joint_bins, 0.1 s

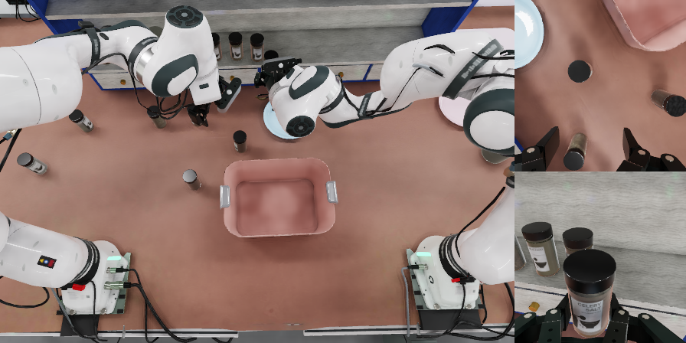R joints 20 34 30 -107 -117 136 126, 590 -19 180, 87 18 -46, 20 -98 0, 43. L joints -17 4 -26 -124 2 126 76, 398 158 224, -3 -1 -100, -87 50 2, 72. Camera -88 27 1045, 35 0 -94, -1 -100 -1

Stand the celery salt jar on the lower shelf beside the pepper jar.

126 131 126 133 128 131 125 10 127 130 128 129 129 129 116 205
